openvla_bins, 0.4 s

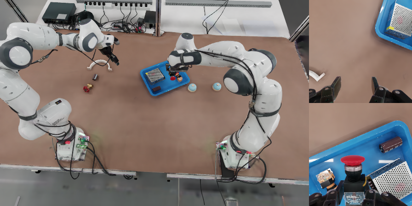R 128 -221 1309, -16 44 88, -99 -3 -16, 35. L -280 -291 1279, 30 45 84, 68 52 -52, 54. Camera 1182, 0 -45 -89

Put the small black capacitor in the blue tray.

126 151 164 129 118 71 1 47 148 157 122 71 84 164
